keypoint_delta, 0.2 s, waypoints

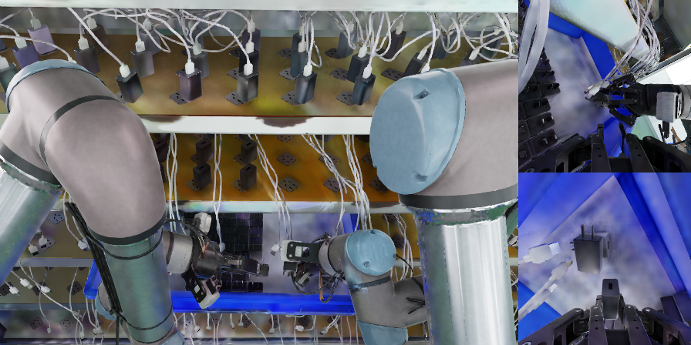R 104 808 524, -31 82 48, -58 24 -78, 25. L 8 752 462, 85 51 11, 51 -74 -44, 24. Camera 661, 1 70 71, 100 -1 0

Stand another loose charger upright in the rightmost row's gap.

R515491497448494474486485508 L501499496504492508499502504
